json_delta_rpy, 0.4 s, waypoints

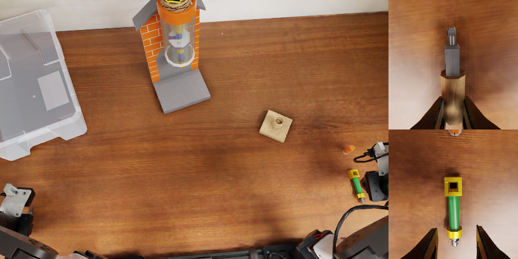R 166 -439 74, 26 0 -97, 6 -100 1, 31. L 120 460 15, 0 0 -100, -12 -99 0, 15. Camera 23 29 893, 37 -3 -93, -8 -100 0

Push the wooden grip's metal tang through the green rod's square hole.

{"right": {"position": {"x": -1.3, "y": 1.5, "z": -15.7}, "rotation": {"roll": 0.7, "pitch": 0.4, "yaw": 0.3}, "grip": 0.31}, "left": {"position": {"x": 0.4, "y": 0.1, "z": 0.1}, "rotation": {"roll": 0.8, "pitch": -0.2, "yaw": -0.1}, "grip": 0.07}}
